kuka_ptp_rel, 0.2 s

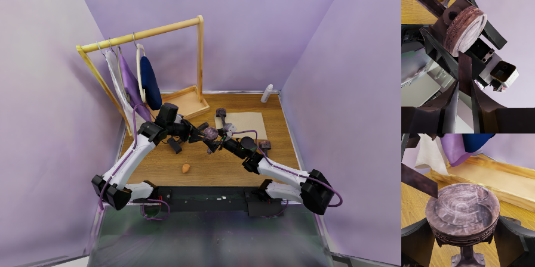R joints 46 64 30 38 -9 0, 249 -9 248, 58 82 5, 82 -58 -1, 70. L joints -31 73 76 -46 37 -90, 208 28 321, 18 -82 -55, 58 -36 73, 16. Camera -143 40 976, 49 0 -87, -1 -100 0

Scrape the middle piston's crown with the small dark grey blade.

R: PTP_REL {A1 0.04, A2 -0.07, A3 0.11, A4 -0.17, A5 0.04, A6 0.00}
R: GRIP(30.1)
L: PTP_REL {A1 0.06, A2 0.02, A3 0.08, A4 -0.09, A5 0.04, A6 0.08}
L: GRIP(0.0)
